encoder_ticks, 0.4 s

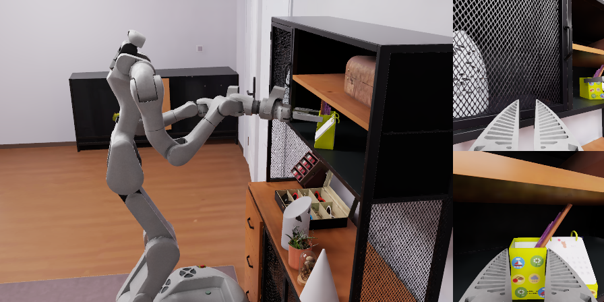R joints -62 3 -14 -128 3 -51 -42, 544 -277 559, 90 -44 -9, -44 -90 1, 71. L joints 85 11 -6 -125 -16 15 -25, 474 126 516, 87 -47 11, -48 -88 1, 29. Base. Camera -207 -1864 1039, 21 91 -34, 97 -23 0
1339,2088,1889,589,2078,1471,1566,71,3014,2176,1985,626,1862,2214,1759,29,0,0,2048

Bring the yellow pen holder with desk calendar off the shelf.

1341,2089,1889,583,2077,1466,1566,31,3014,2176,1985,626,1862,2214,1759,30,0,0,2048
